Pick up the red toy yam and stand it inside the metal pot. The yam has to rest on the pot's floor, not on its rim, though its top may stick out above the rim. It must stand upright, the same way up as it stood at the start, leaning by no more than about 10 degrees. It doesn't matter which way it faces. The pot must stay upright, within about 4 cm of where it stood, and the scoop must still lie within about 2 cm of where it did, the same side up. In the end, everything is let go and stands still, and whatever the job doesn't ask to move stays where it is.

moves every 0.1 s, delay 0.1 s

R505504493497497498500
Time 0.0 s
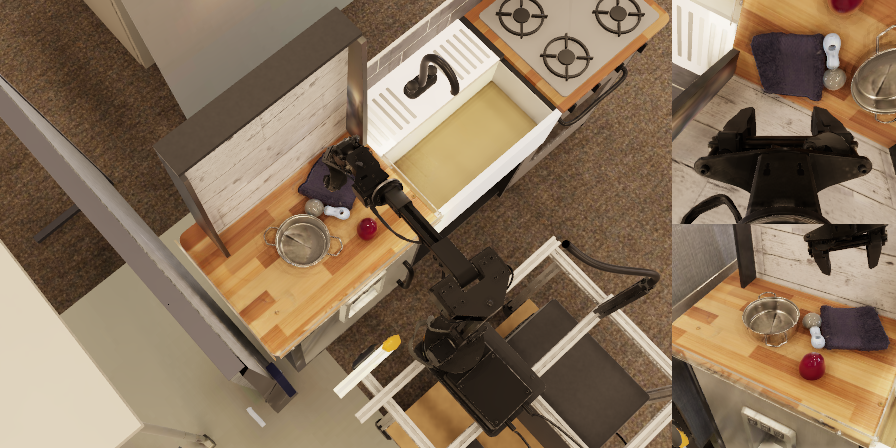C573 R498806371481593532459522412050

R507505487496492495500
R516513477493489493500
R522516471492488493500
R524521470491488492500
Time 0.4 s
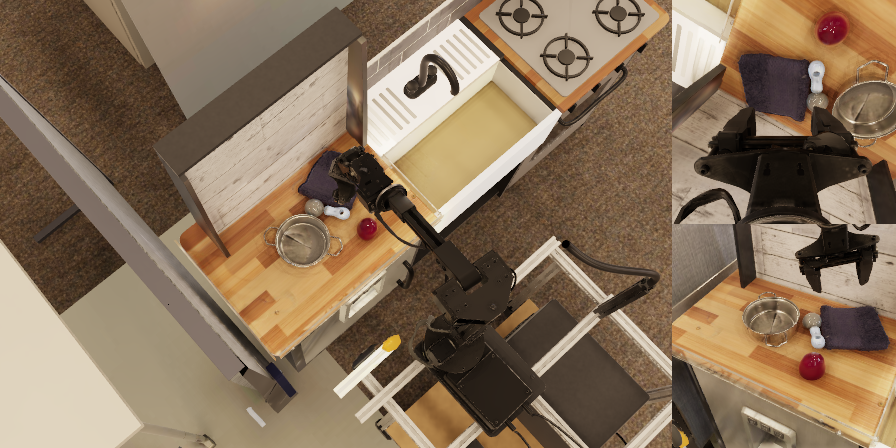C573 R503811365485596523471518406050

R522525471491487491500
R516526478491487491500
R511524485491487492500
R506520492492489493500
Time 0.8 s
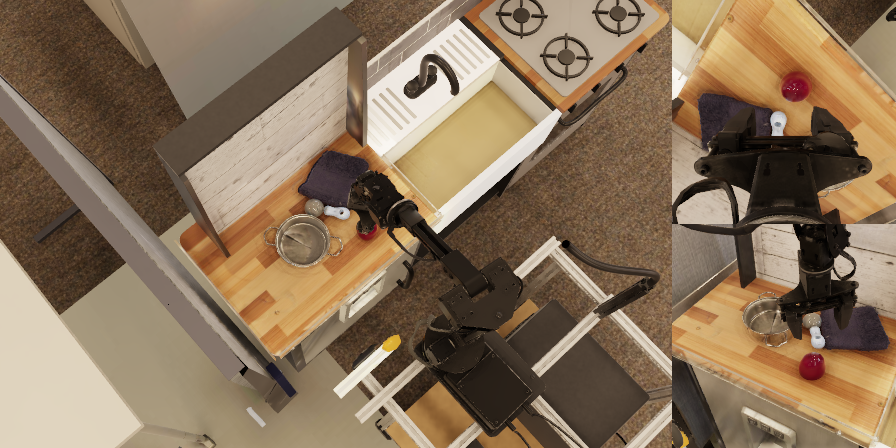C573 R511821355494599509489508401050

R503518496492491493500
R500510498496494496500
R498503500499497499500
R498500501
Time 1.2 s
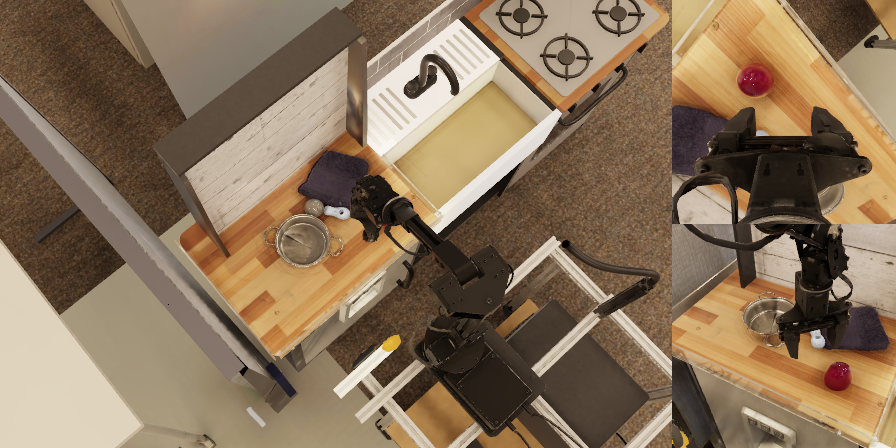C573 R513826352500600500497500400050

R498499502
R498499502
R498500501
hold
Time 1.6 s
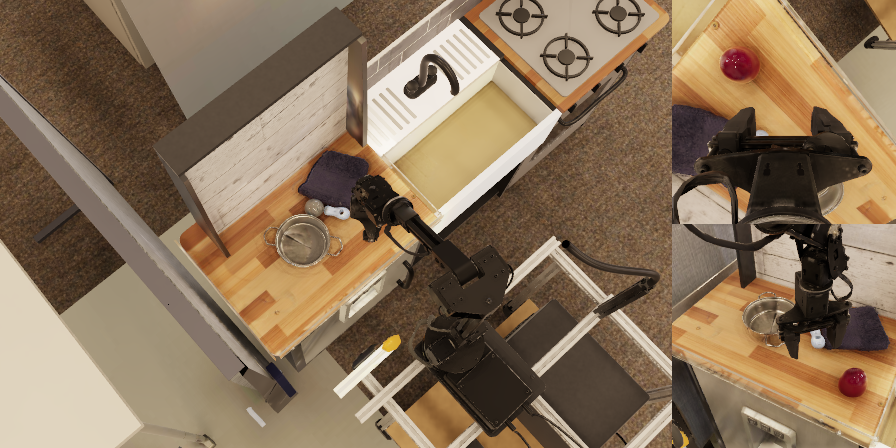C573 R513827352500600500498500400050

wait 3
R507500508
R515500516
R522500522
R525500526
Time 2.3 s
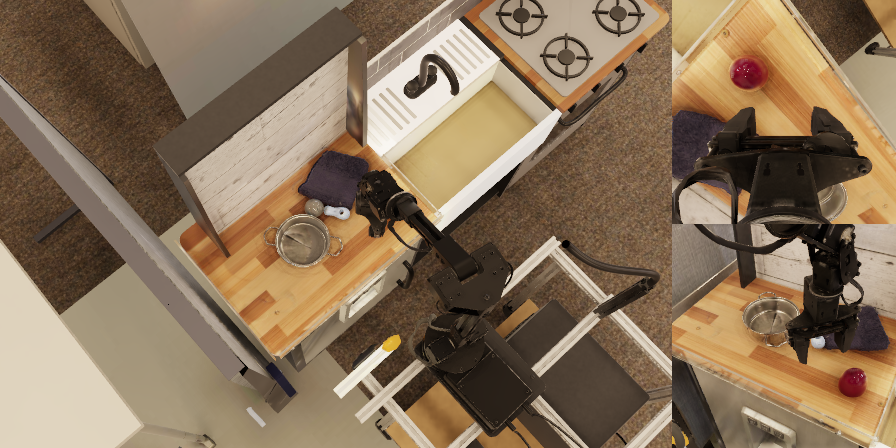C573 R516827355500600499501499400050

R521500522
R517500517
R509500509
R503500503
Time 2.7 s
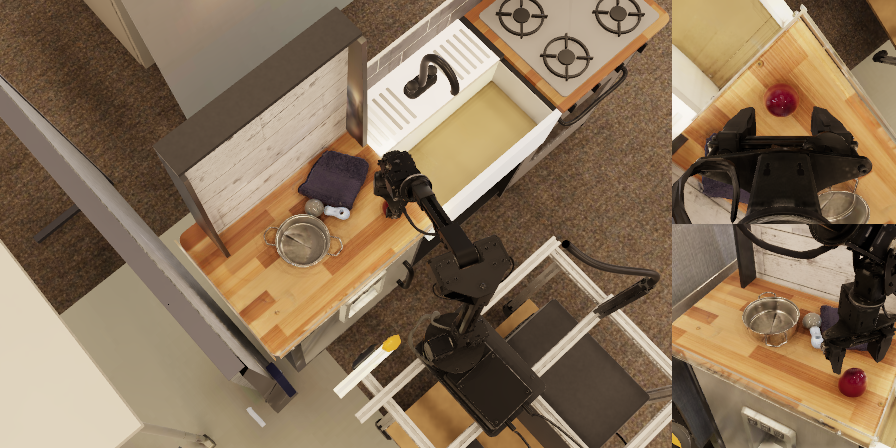C573 R523827363500600499500499400050

R500499501
hold
R501506500
R503513498
R504520497
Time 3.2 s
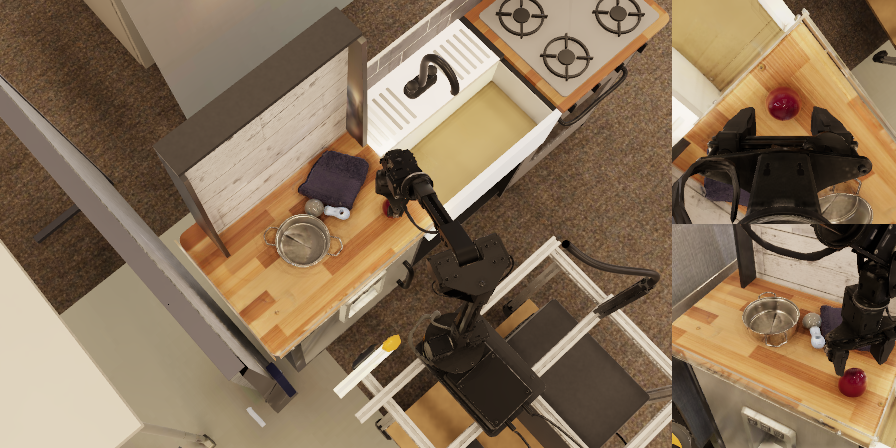C573 R524828364500600500500500400050

R503522497
R503520497
R502516499
R501512499
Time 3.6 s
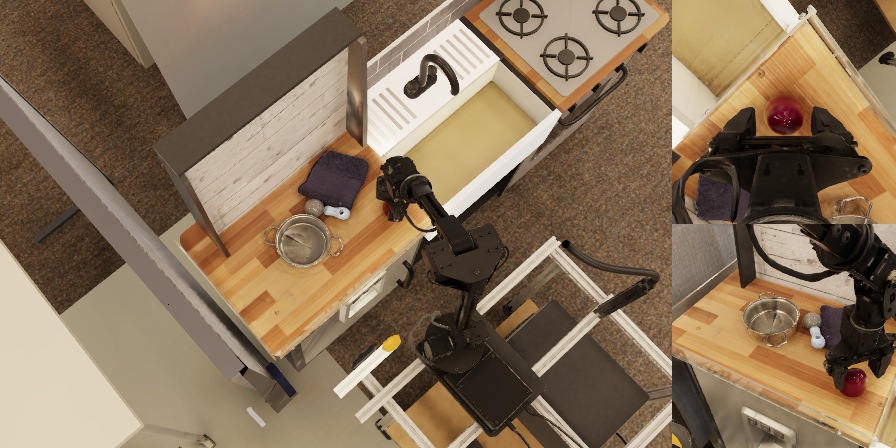C573 R525835364500600500500500400050

R501509499
R501506499
R501504500
R501502500500501500460
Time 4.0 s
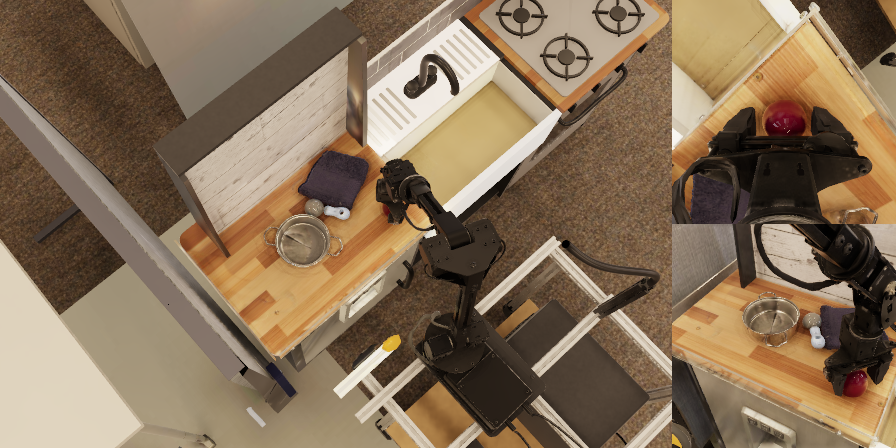C573 R525838364500600500500500400050

R500501500500501500460
R500501500500501500462
R500501500500501500462
R500501500501501500462
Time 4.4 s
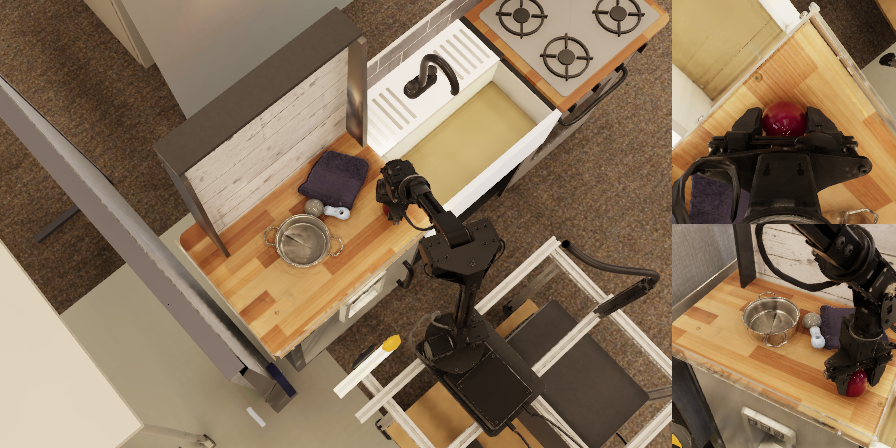C573 R525838364501600500500500400038

R498492502
R495484504
R494473503
R495466501
R491465501
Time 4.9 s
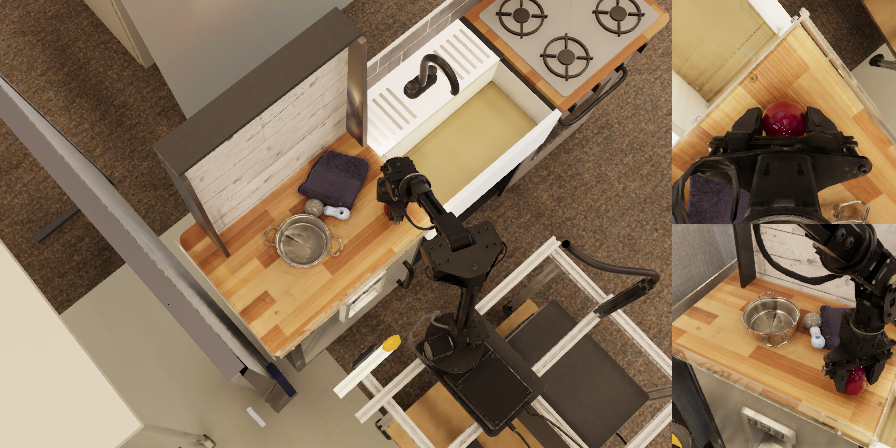C573 R525834363502600496499496400038

R487471498
R490483499
R495492500
R498495500
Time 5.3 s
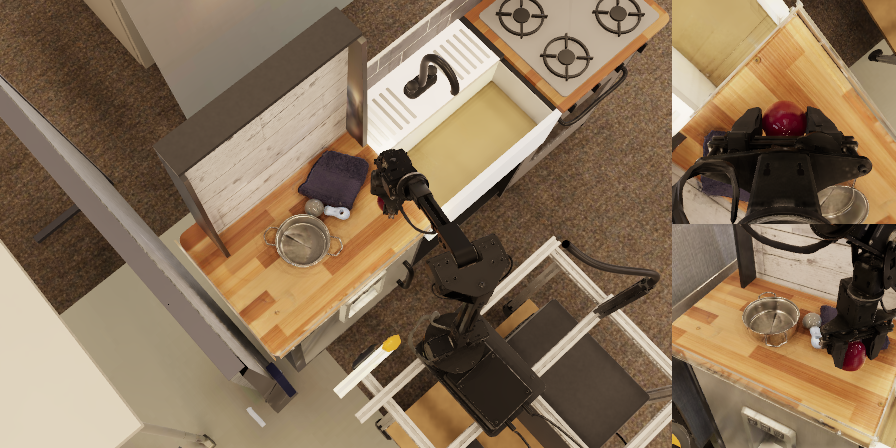C573 R522826362501600497499497400038

R499495500
R499495500
R499496500
R498497500
R499498501
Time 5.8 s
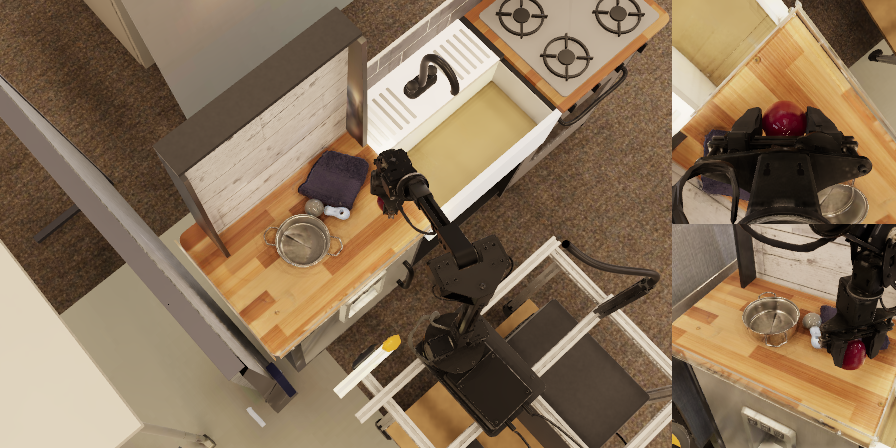C573 R522826362501600498499498400038

hold
hold
hold
R489500495
R479500491
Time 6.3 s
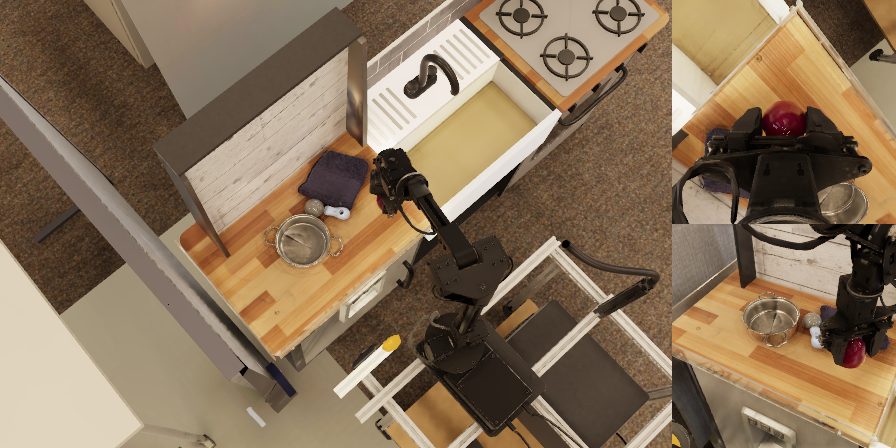C573 R521825362501600498498498400038

R461501483
R449502478
R443503475499497500490
R443504475499497500490
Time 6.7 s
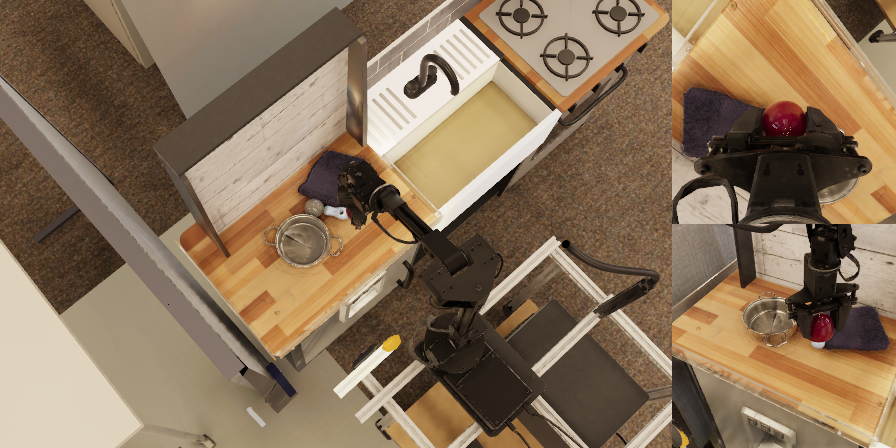C573 R505824356501600500497500400038

R451508478499497499490
R458509480499497499490
R471511485
R481513490
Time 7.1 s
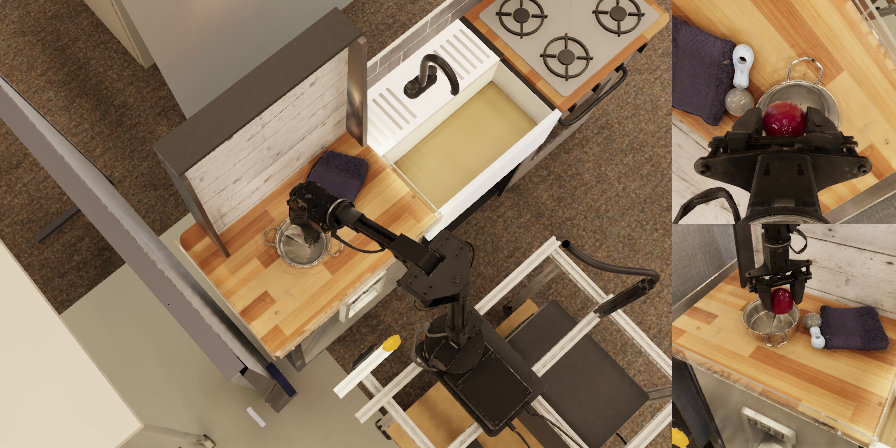C573 R487825348501600501499501400038

R491510495
R497506499
R499503500
R499503500
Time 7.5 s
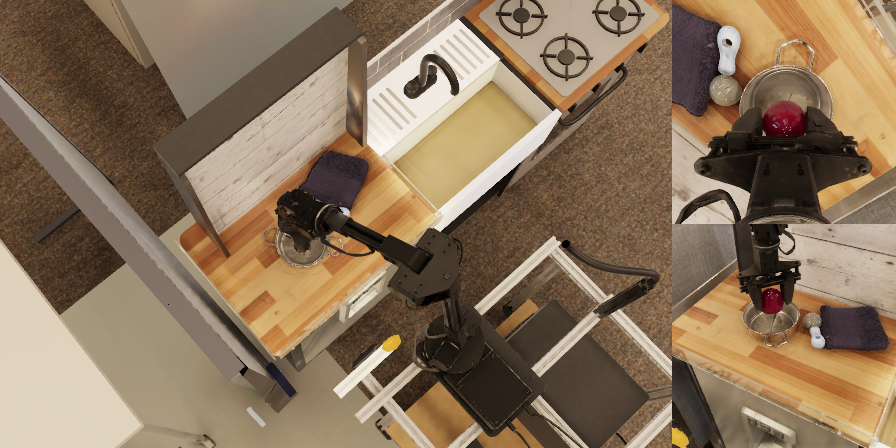C573 R484827346502600500500500400038

R499503500
R500504500
R500503500
hold
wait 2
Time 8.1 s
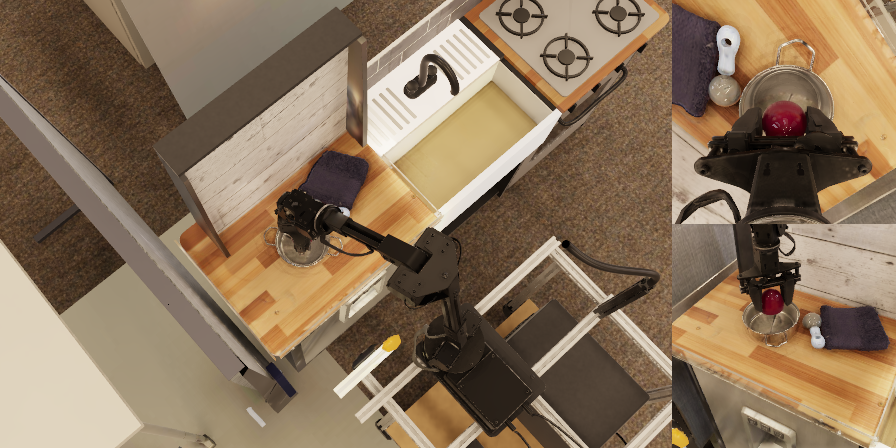C573 R483828346502600499500499400038

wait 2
R503509498
R504515497
R505516496
R505511496
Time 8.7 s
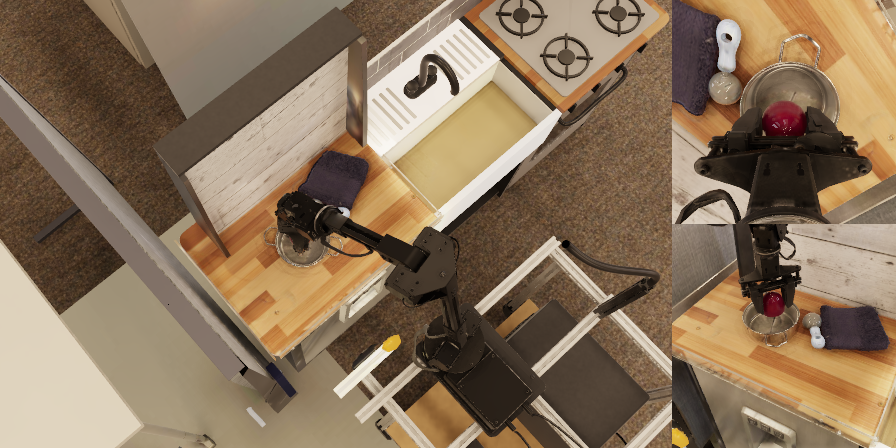C573 R483831347500600501500501400038

R503508498
R501509499
R502510498
R502509498
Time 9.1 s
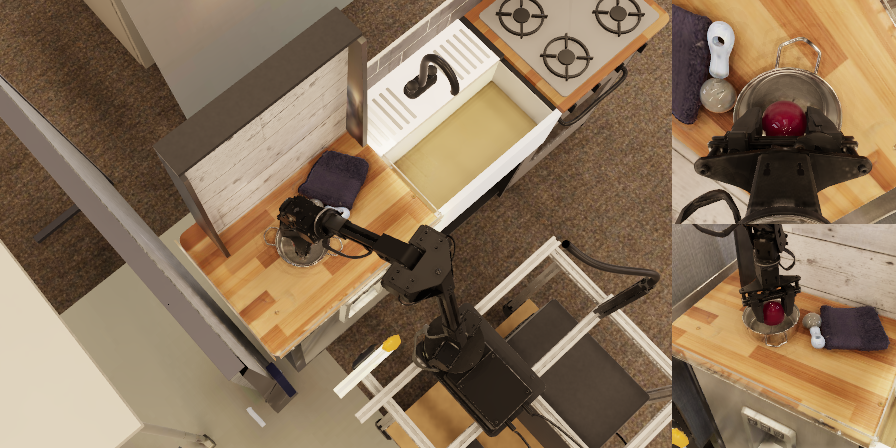C573 R483834346500600501500501400038

R501508499
R501509498
R502508498
R502505498
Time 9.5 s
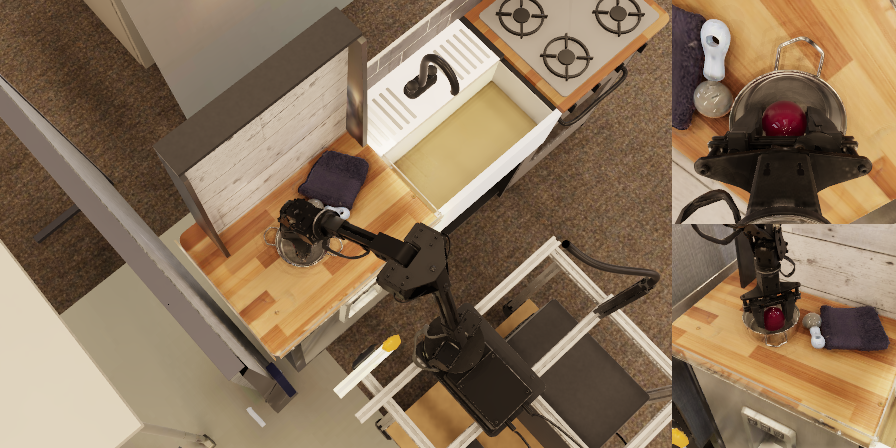C573 R484837346501600501500501400038

R501502499
hold
R501501499
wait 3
R501500499499500500514
R501500499499500500512
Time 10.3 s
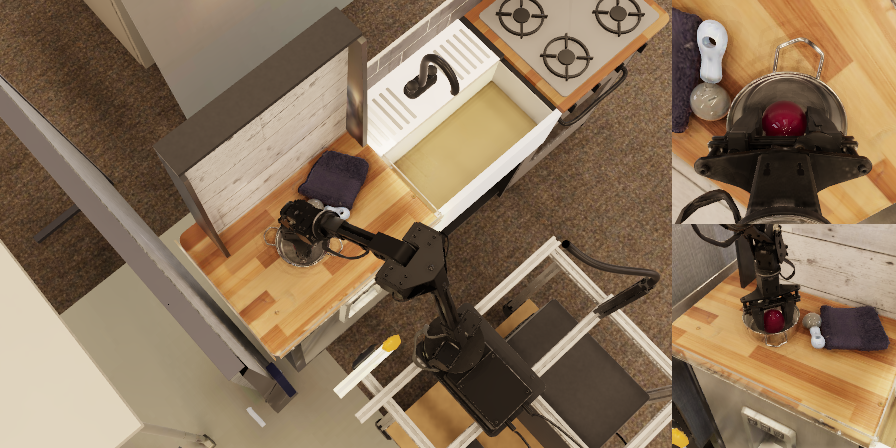C573 R484838346501600501500501400039

R501501499500500500510
hold
hold
hold
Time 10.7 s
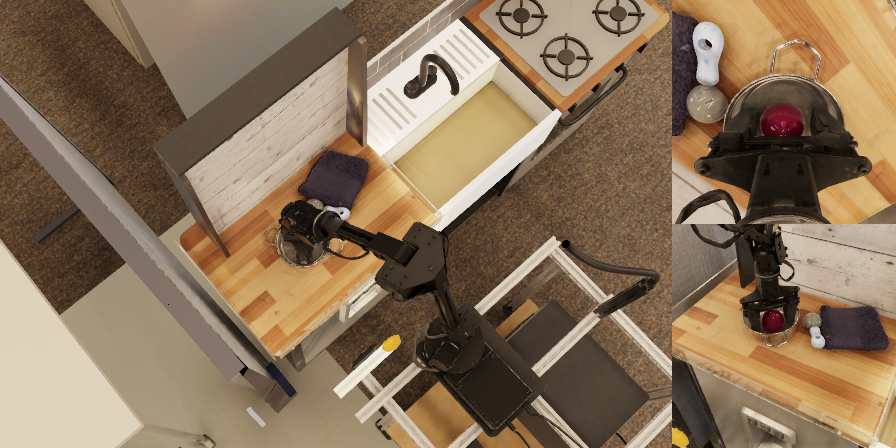C573 R484838346501600500500500400049

hold
R498492502
R496485503
R497475502
R498467501
R497461502
R498461502
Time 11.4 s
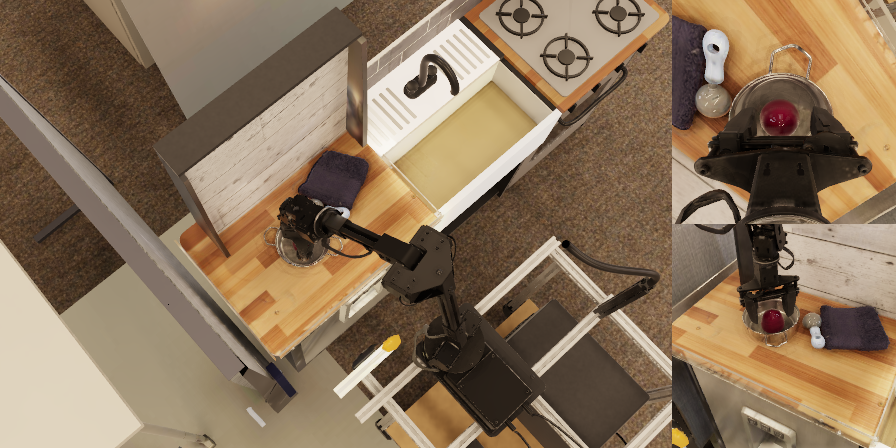C573 R485831345504600498499498400049

R498475502
R498489502
R499496501
R499497500
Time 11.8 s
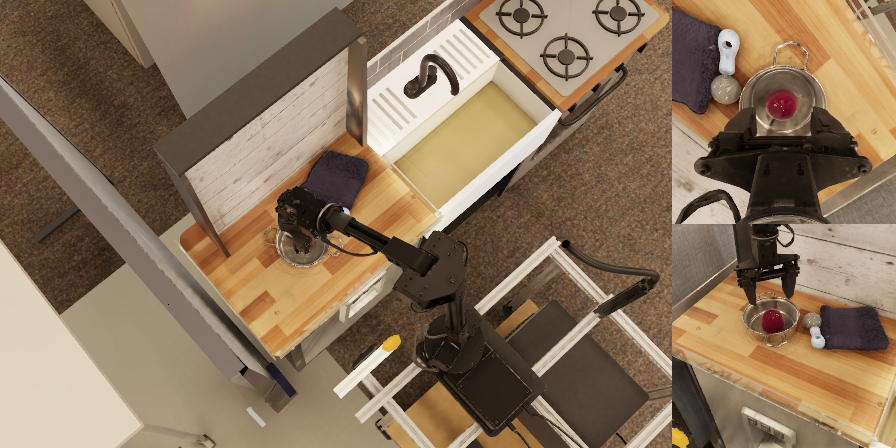C573 R484824346502600498499498400049

R500497500
R500497500
R500497500
R499497500
R500498500
hold
